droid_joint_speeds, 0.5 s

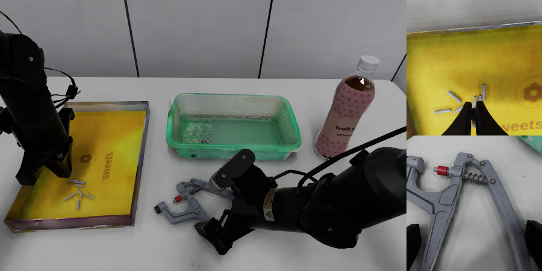R joints 41 113 -36 -13 -26 4, 284 -33 15, 45 53 -72, 76 -65 0, 98. L joints -10 108 -67 1 53 -98, 336 255 55, -2 0 -100, 100 -2 -2, 3. Camera 15 2 445, 73 0 -68, 1 -100 1

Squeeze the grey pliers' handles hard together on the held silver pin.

[0.00, 0.00, 0.00, 0.00, 0.00, 0.00, 0.00, 0.01, -0.01, 0.02, 0.00, -0.02, 0.01, 1.00]
